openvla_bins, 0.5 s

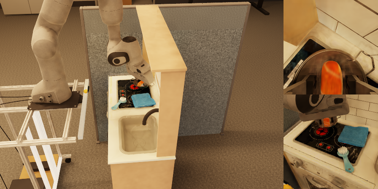R 1 -69 1455, 23 74 63, 63 38 -68, 44. Camera 843, 0 -80 -60

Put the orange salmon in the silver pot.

121 108 111 128 128 128 137
